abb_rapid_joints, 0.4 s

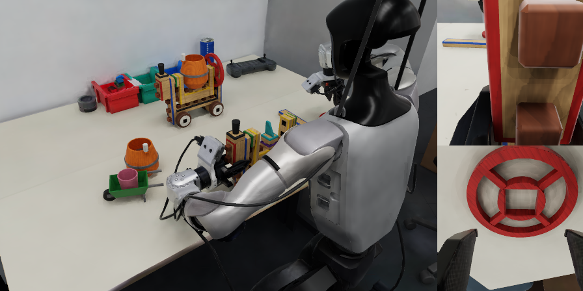R joints -86 -69 88 28 4 36 83, 300 -336 79, -12 -21 -97, 90 -44 -2, 59. L joints -16 64 -36 11 -65 -32 -77, 211 117 104, 2 -100 1, -100 -2 -1, 31. Camera -325 574 625, 67 -49 -57, -59 -81 0
T_ROB_R: MoveAbsJ [-85.8,-68.5,88.2,27.8,4.3,35.9,82.6], vmax, fine, tool0;
T_ROB_R: g_MoveTo 58.7;
T_ROB_L: MoveAbsJ [-16.2,64.2,-36.5,10.5,-64.7,-32.3,-77.0], vmax, fine, tool0;
T_ROB_L: g_MoveTo 31.2;

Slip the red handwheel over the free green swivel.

T_ROB_R: MoveAbsJ [-85.8,-68.6,89.1,28.0,3.6,35.9,82.3], vmax, fine, tool0;
T_ROB_R: g_MoveTo 59.9;
T_ROB_L: g_MoveTo 0.0;
